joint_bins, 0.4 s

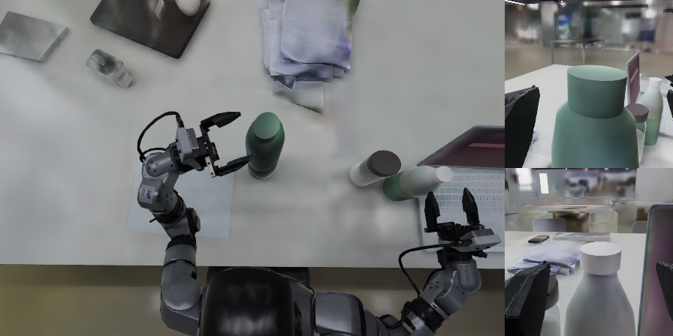R joints 19 -42 -52 5 59 4 51, 225 -403 238, 98 13 15, 13 -99 0, 69. L joints -58 20 22 -22 -27 68 -57, 315 34 340, 33 -92 21, -94 -34 1, 80. Camera 146 7 850, 21 1 -98, 2 -100 -1

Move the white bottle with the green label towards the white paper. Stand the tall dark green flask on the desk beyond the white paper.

101 118 147 139 118 128 114 155 119 112 108 141 139 115 141 207
